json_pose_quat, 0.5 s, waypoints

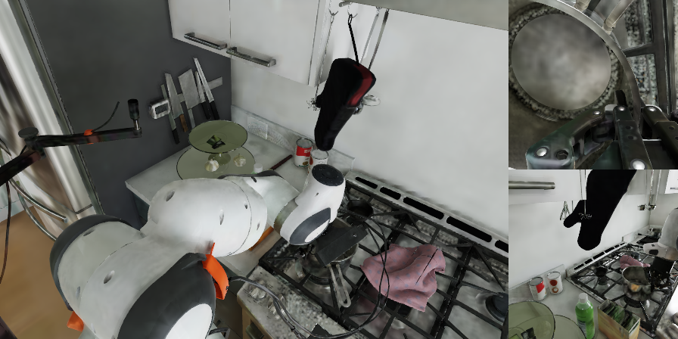R 404 67 121, 11 11 -99, -98 19 -9, 9. Camera -117 -214 892, 56 53 -63, 70 -72 2
{"arm": {"position": [0.404, 0.067, 0.121], "rotation": [0.078, -0.637, 0.767, 0.007], "gripper": 0.009}}

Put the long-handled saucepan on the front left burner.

{"arm": {"position": [0.411, 0.068, 0.120], "rotation": [0.089, -0.640, 0.763, 0.002], "gripper": 0.000}}
